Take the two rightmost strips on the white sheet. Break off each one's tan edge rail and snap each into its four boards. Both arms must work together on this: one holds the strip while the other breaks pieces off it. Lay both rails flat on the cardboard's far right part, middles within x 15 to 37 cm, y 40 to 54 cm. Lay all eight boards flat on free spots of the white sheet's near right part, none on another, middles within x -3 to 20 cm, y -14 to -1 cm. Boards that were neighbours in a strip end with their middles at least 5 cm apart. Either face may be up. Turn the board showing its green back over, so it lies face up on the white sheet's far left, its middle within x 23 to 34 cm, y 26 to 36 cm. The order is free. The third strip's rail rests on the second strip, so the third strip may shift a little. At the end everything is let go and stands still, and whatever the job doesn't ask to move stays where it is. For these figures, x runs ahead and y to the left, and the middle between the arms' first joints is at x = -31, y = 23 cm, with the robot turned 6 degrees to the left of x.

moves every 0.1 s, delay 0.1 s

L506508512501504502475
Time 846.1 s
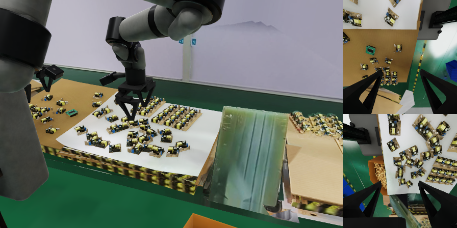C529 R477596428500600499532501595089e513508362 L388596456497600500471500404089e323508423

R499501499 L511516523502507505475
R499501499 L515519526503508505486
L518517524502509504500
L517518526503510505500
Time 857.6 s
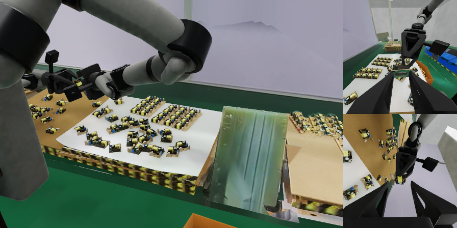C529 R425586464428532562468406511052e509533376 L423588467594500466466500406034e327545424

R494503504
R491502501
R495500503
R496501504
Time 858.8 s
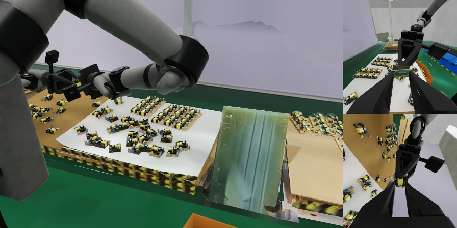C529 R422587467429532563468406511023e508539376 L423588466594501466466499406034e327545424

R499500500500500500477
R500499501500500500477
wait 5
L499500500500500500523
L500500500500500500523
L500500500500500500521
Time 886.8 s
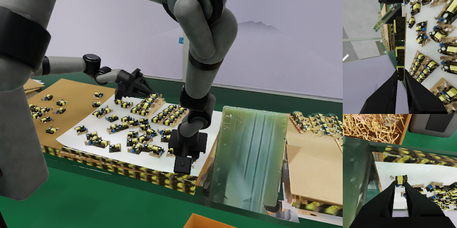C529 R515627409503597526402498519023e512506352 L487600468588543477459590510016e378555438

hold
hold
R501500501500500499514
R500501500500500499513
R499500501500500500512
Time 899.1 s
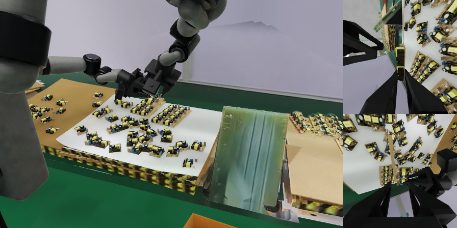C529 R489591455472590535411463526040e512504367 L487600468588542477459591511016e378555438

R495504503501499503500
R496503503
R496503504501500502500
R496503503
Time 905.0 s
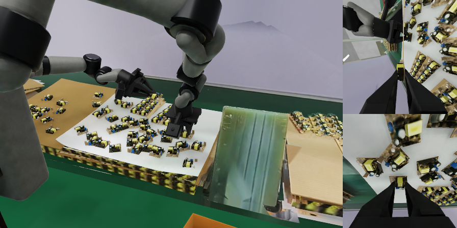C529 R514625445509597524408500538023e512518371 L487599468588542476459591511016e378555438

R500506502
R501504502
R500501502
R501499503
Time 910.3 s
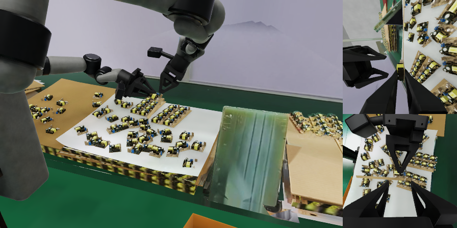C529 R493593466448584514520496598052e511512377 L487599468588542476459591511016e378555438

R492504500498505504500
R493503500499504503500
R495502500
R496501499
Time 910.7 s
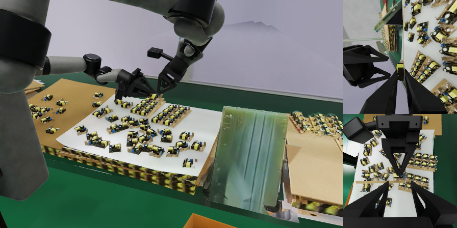C529 R492594467446582516527499596052e511513377 L487599468588542476459591511016e378555438

R497501498
R497501498
R497501499
R497501499
R497501498
R498501498
R497501499
R497501499
R498501498
R498501498
R498501498
R497501499
R497501499
R498501499
R498501499
R498501499
R498501499
R499501499
R499501499
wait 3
R496505500
R493510501
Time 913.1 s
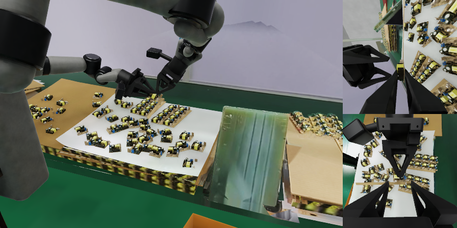C529 R491594467445582516527499596052e511514377 L487599468588542476459591511016e378555438

R493511501
R493509501
R497507502
R498507501
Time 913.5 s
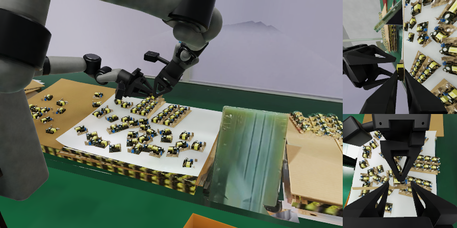C529 R488597467444581516527499596052e510515378 L487599468588542476459591511016e378555438

R497506501
R499504500
R500504501
R499505501
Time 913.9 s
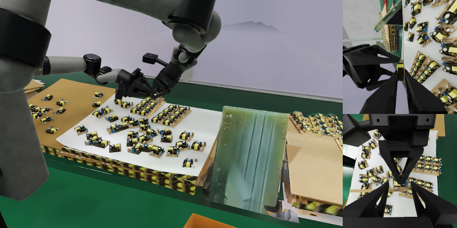C529 R487599467444581516527499596052e510516379 L487599468588542476459591511016e378555438

R499505501
R501503501
R502503501
R503502501499500499460
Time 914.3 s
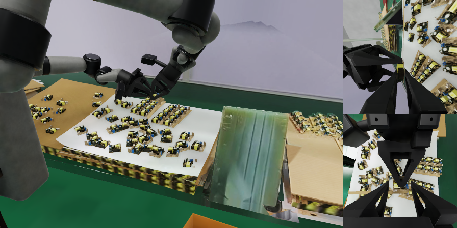C529 R486600467444581516526499596052e510517379 L487599468588542476459591511016e378555438

R503502500499500499460
R502501500499500500461
R502501500500500500471
R502501500500500499471
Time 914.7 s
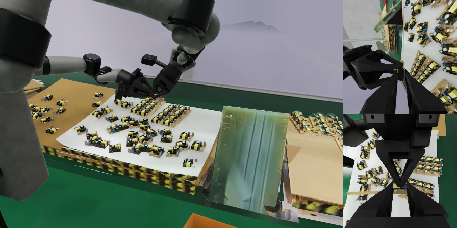C529 R486600468444581516527499596029e510517379 L487599468588542476459591511016e378555438

R502501499499500499471
R502501499
R503501500
R503500500
R503500500
R502501500
R502500500
R503500500
R503500500
R502501500
R502501500
R502501500
R503500500
R503500500
R502501499
R502501499
R502501500
R502500500
R502501499
R502501499
R502500500
R502500500
R502501499
R502501499
R502500500
R502500500
R502501499 L500500499500500500515
R502500499 L500500499500500500515
R502501499 L499501500500500501513
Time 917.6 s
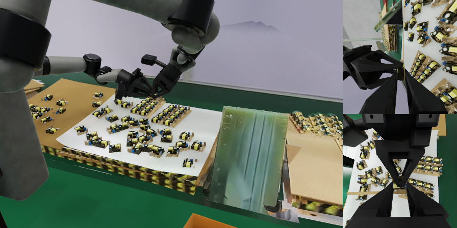C529 R486600468445582516527499596029e510517380 L487599468588542477459591511022e378555438

hold
L499501499
hold
L499501499
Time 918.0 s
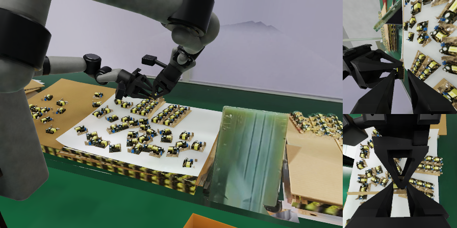C529 R487600468445582516527499596029e510517380 L487600468588542477459591510029e377555438

L486495502
L474488505
L469487502505502506500
L472490495509504511500
R503500500499504497490 L475485486512505513500
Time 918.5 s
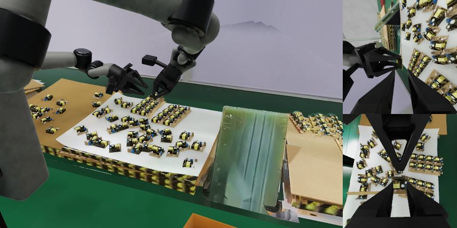C529 R487600468445582516527500596029e510517380 L478596469585548478455588514029e368552440

R505501500497508494490 L475482484513505513500
R504500500497509493490 L477488483512505514500
R505495505498509492490 L482493485512504514500
R507496504498509492490 L489496482512504514505
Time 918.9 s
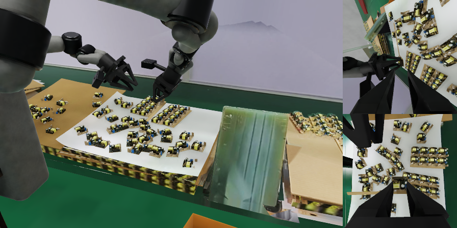C529 R489603466453587515537503593029e510516379 L470590462573566482441574532029e357543441

R505497503497509492490 L494496480512505514505
R504498502497509492490 L499500478512505513500
R502497504498508492490 L503502477512505513500
R501497504498508493490 L508506474512505513500
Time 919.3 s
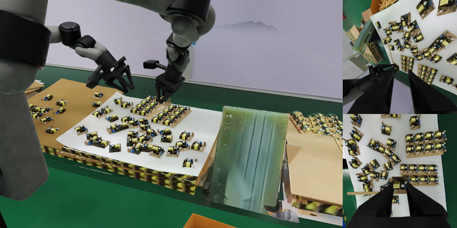C529 R493603466466593516550504587029e509513380 L467590454557582490430555546033e356536443

R501497504497508493490 L514506472512505513500
R502498503497508492490 L518506473512506513500
R501497504498508492490 L518507478512506512500
R498497504499504495490 L513504488508504506500
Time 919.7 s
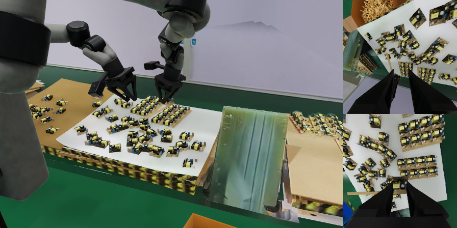C529 R496604466478597514561502579029e508512383 L472594444539592500425532557033e364534444

R499498504499504496490 L511507495508503508500
R502498503498506494490 L511509500510503510500
R502498503499505495490 L513506496508504508500
R499497504500502498490 L513502496506503505500
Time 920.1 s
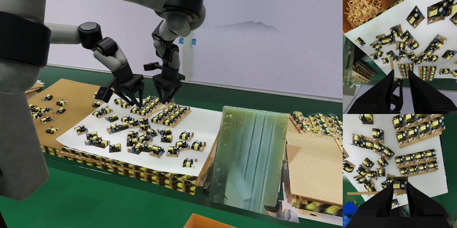C529 R496604466485598512567501574029e507512385 L476597441528595509424516563033e374533445

R501498503 L509506501505502505500
R501497503 L507506501504502505500
R500497503 L507504500504502504500
R500497502 L506503500504502503500
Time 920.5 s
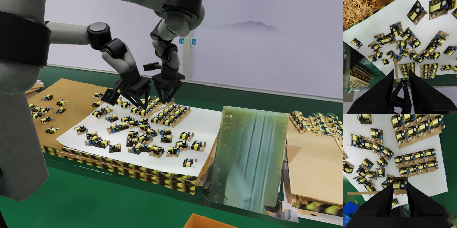C529 R496604466486598511568501573029e506512386 L479598441522596514425508565033e381533445

R500497503 L505504499503502503500
R500497503 L504504501503502503500
R500497503 L504503501503502503500
R500497502 L504503500503502502500
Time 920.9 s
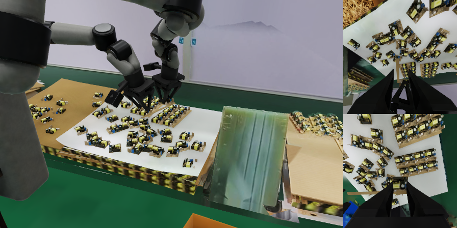C529 R496604466486598511568501573029e506512386 L481600441519597517425503566033e385533444

R500497502 L503502500
R500498502
R500498502
R500498502
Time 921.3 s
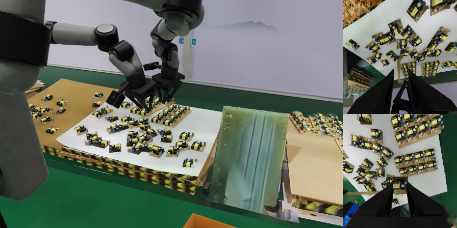C529 R496604466487598511568501573029e506512386 L482600441519597518426502567033e386532444

R500498502
R500498502
hold
hold
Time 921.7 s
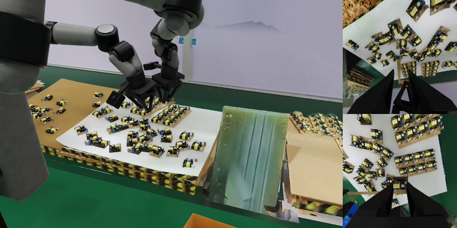C529 R496604466487598512568501573029e506512386 L482600441518597518426501567033e387532444

hold
hold
L504505499
L508511499
L508513498
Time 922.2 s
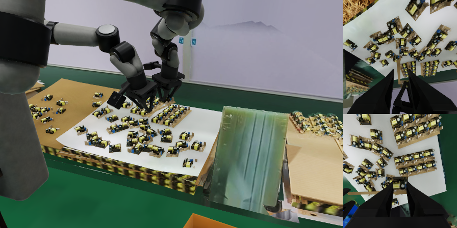C529 R496604466487598512568500573029e506512386 L482601442517596520426499567033e387533443

L505514497
L503510497
L502508498
L503504497
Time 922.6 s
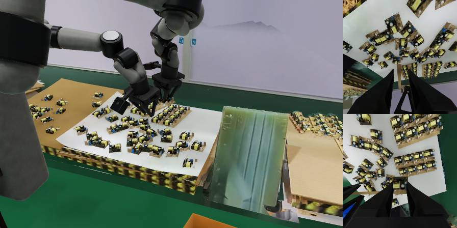C529 R496604466487598512568500573029e506512386 L484605443517596520426499567033e390534442

L502503497
L502502496498500500467
L501502496498500500467
L501501496499500499481
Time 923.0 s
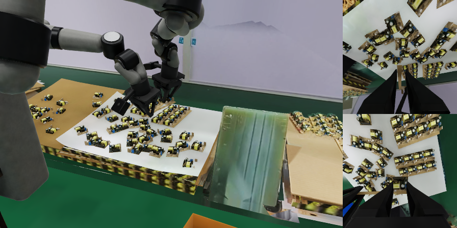C529 R496604466487598512568500573029e506512386 L484606443517596520426499568012e390535442

L500501498499500499495
L500501497499500499495
L500501497499500500495
L504501493
L507501489
L509501487
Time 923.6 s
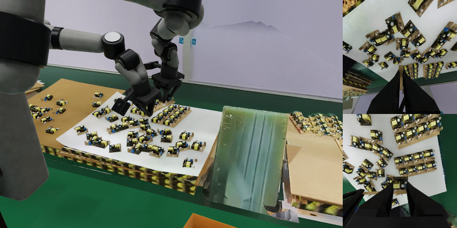C529 R496604466487598512568500573029e506512386 L485606443516596521426498568006e391535442

L507500489
R498500501 L507500488497500498495
R498500501 L507500488497500498495
R498500501 L507500487
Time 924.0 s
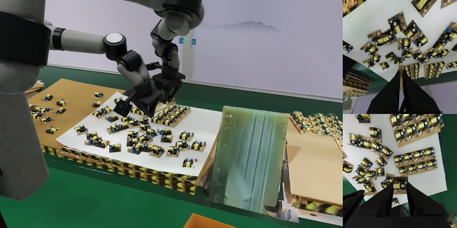C529 R497604466488599511568500573029e506512386 L486607441516596521426498567006e393535441

L506500489
L505500492
L505500492
L503501494
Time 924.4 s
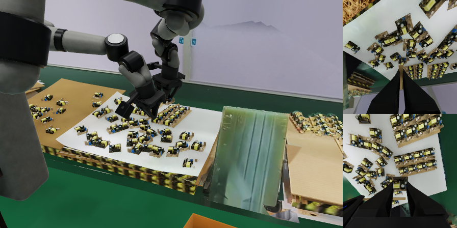C529 R497604466487599511568500573029e506512386 L488606438518596520427499568006e394536441

L502501496
L501502497
L500501498
L500501498
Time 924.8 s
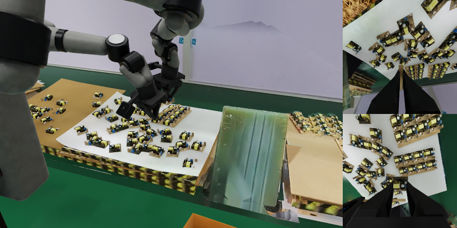C529 R497604466487599511568500573029e506512386 L489606437518596520427499568006e395536441

L500501498
L500501498
L500501498
L500501498
L500501498
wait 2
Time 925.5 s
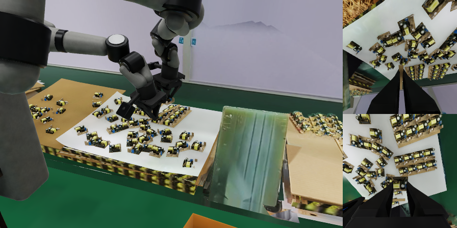C529 R497604466487599512568500573029e506512386 L489607437518597519426500568006e394536441

hold
L491502489
L482505479
L474507475
L472507481
R514502494500497500490 L471504496
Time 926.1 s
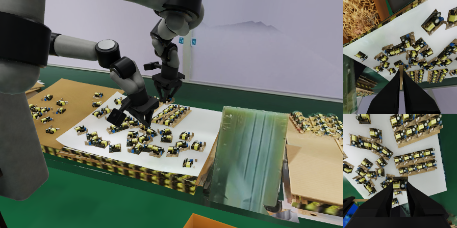C529 R497604466487599512568500573029e506512385 L483608429518597518426501568006e389538441

R528504489500494500490 L471503507501498500495
R537506484499495499490 L475501515502497500495
R542508480498496498490 L475499518502498500495
R536509480498494499490 L473498521502498499495
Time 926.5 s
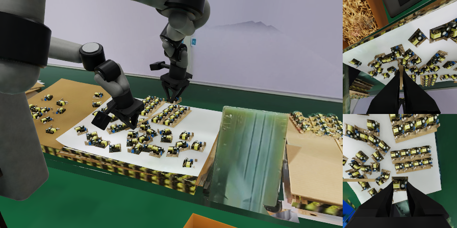C529 R504603465486598514562498579029e508511382 L472610429517597518424500566006e379537443

R533510481498495499490 L473498523502498499495
R536510480498495499490 L473499526502498499495
R537509480498494500490 L474498527502498499495
R537509481498495500490 L475498526
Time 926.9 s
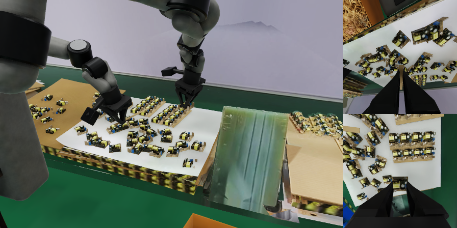C529 R516607460485598512553498584029e509511379 L461610438517597520422501563006e369533444

R534512482498496499490 L476499528502498500495
R528517483498495499490 L477498529502498499495
R525518483498494500490 L479498531502498499495
R519525486498494500490 L479497531502498499495
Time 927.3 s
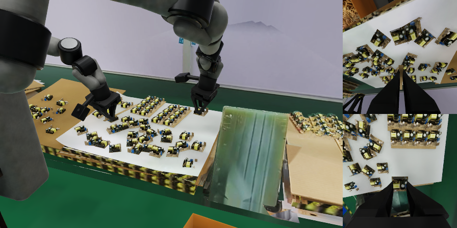C529 R528610456485598511546497589029e510514377 L451611447516597521420500560006e361529444

R513531490498494500490 L478498532502498499495
R505533491497494500490 L477500533502497500495
R499527493497496501490 L477500535502497500495
R500519496 L478499534502498499495
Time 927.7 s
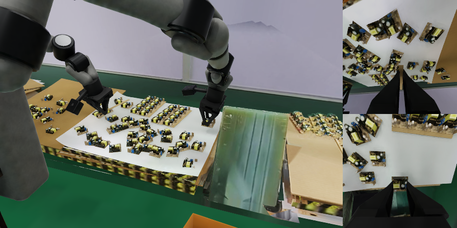C529 R533620453484598509539498592029e510521380 L443612457516596522418501558006e355525443

R501515497 L478499533503498500495
R501512496 L476499533503497500495
R500510496 L477499533502497500495
R501507496 L477498533502497500495
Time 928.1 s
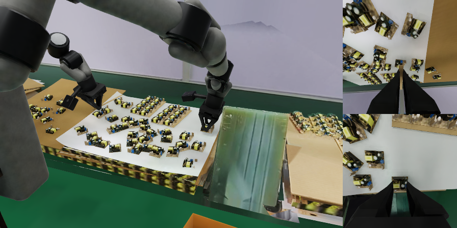C529 R533625453483598508539499592029e509525382 L435613468516596523416501555006e350523442

R502504497499500499515 L477498533502498500495
R502503496499500499515 L476499532502498500495
R502503496499500499514 L477499533502497500495
R502503496 L476499532
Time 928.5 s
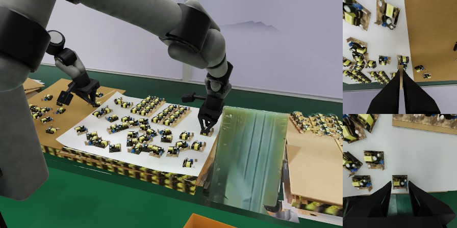C529 R533626453483598508539499592041e509525382 L426613479515596525414500551006e348521441

R503502497 L477498532502498500495
R503502497 L477499530502497500495
R502494496500496498500 L477500530
R502485496500492497500 L476500531501498500495
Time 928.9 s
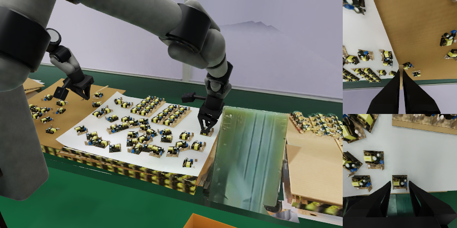C529 R532626453484598508538499593042e509525382 L417613491515595527413500549006e347520441

R503481496500491497500 L477500529501497500495
R504479500501491495500 L479502526
R499482501501489495500 L478503528501498500495
R494484502500487496500 L477503530
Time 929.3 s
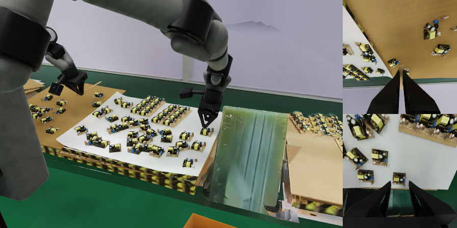C529 R531620453486599508526496597042e510521380 L407614503514595529411499545006e347521441

R497488501500492497500 L487502518
R497487501500490495500 L488506518500499499495
R495487500500486494500 L485510522500498499495
R494488502501488496500 L484510520
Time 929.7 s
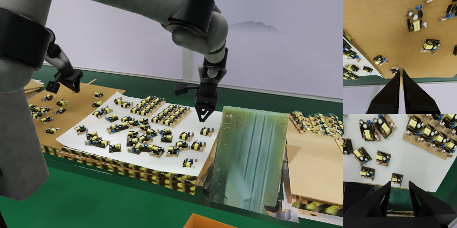C529 R528615455490599507510494599042e510517379 L400616512514594530410500543006e350523442

R492489504501488495500 L488519513500498500495
R490492503501486494500 L494527512500498499495
R489494503501488496500 L496525508
R485496506502487495500 L500520501
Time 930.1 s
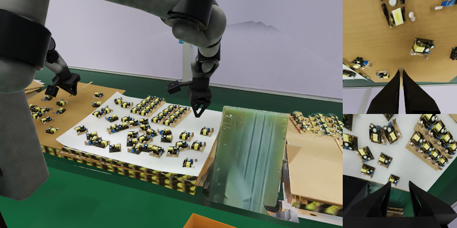C529 R523611457494600508491492599042e510515379 L394624519512594531408499539006e354528444

R478499507502483493500 L505516501
R470501509502480494500 L505512502
R470501511502480494500 L502510500
R472501510502481494500 L501504501500500500514
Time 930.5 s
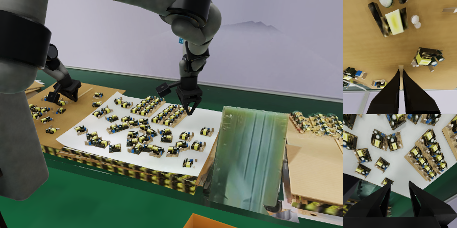C529 R515611460500600510468491594042e509513380 L394630519512594531408499539006e358533444

R472502509502481494500 L501501501501500500514
R473503510502480494500 L502501500500500500512
R474505510502480494500 L505501499
R479507509502480493500 L505489498
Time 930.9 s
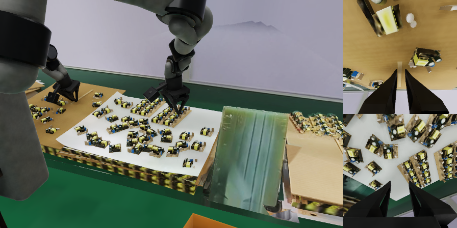C529 R504613464505599514443492582042e507514383 L393630520512594532408499538018e358533444

R483509507502480493500 L506477498
R491510505502482494500 L504470496
R497510504502486495500 L496470499
R503510501501489496500 L494478495
